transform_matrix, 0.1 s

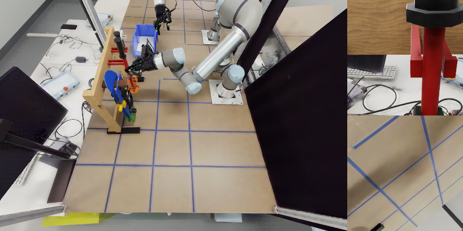R 516 74 306, -18 79 -59, -79 25 56, 87. L 697 501 349, 95 4 -31, 4 -100 -1, 13. Camera 453 1085 914, -2 -47 -88, -100 -1 3
right matrix: -0.592 -0.787 -0.175 0.516 -0.564 0.249 0.787 0.074 -0.576 0.565 -0.591 0.306; gripper: 0.087
left matrix: 0.306 0.043 0.951 0.697 0.007 -0.999 0.043 0.501 0.952 -0.006 -0.306 0.349; gripper: 0.013

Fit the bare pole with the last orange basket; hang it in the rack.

right matrix: -0.591 -0.787 -0.174 0.516 -0.564 0.249 0.787 0.074 -0.576 0.564 -0.591 0.306; gripper: 0.088
left matrix: 0.306 0.044 0.951 0.706 0.007 -0.999 0.044 0.501 0.952 -0.007 -0.306 0.340; gripper: 0.000
